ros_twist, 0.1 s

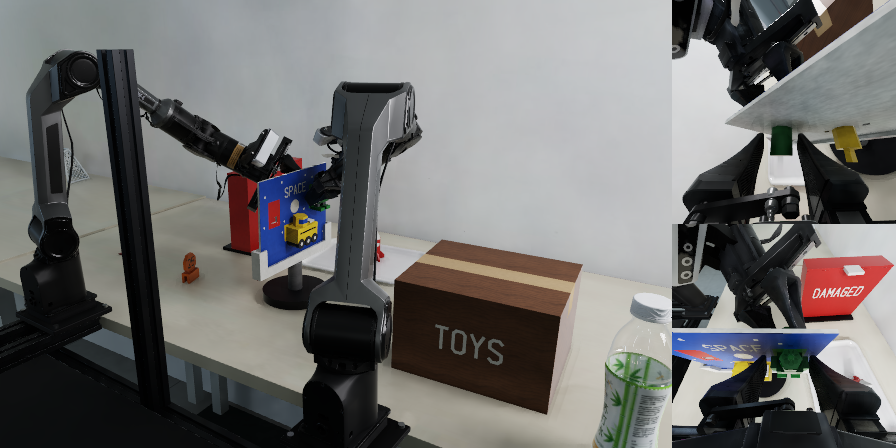R 374 -4 199, 2 77 -64, 100 -2 0, 58. L 370 41 203, 46 -76 -46, -69 2 -72, 45. Camera -507 -614 491, 79 52 -31, 55 -84 0

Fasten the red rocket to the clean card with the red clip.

right_twist: {linear: {x: 0.008, y: -0.102, z: 0.033}, angular: {x: 0.00, y: 0.03, z: -0.16}}
right_gripper: {position: 0.058}
left_twist: {linear: {x: -0.033, y: 0.096, z: 0.027}, angular: {x: 0.10, y: -0.09, z: 0.09}}
left_gripper: {position: 0.045}
